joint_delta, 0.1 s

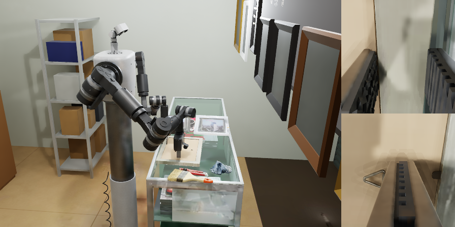R joints -38 67 22 -98 56 97 68, 403 -208 41, 0 2 -100, -4 -100 -2, 0. L joints -98 -113 164 -95 -2 119 16, 296 -16 33, 0 -1 -100, -100 4 0, 24. Camera 511 -1779 877, -9 93 -34, 100 10 0

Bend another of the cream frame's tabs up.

R496492499499501487498500 L500500500500500500500476
